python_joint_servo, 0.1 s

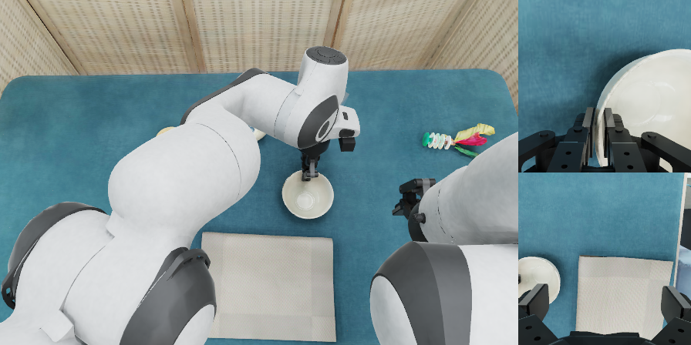R joints 1 -41 1 -152 0 114 46, 342 -239 331, 4 -1 -100, -100 -2 -4, 85. L joints -22 53 -14 -75 3 114 10, 564 -141 50, -27 -1 -96, -96 -2 27, 8. Camera 236 -24 863, 38 0 -93, 1 -100 1
right.servo_j([0.019, -0.711, 0.012, -2.657, 0.001, 1.983, 0.797])
right.gripper.move(0.085)
left.servo_j([-0.389, 0.922, -0.246, -1.313, 0.053, 1.991, 0.182])
left.gripper.move(0.008)

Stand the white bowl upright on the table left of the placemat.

left.servo_j([-0.390, 0.921, -0.245, -1.315, 0.054, 1.993, 0.182])
left.gripper.move(0.000)
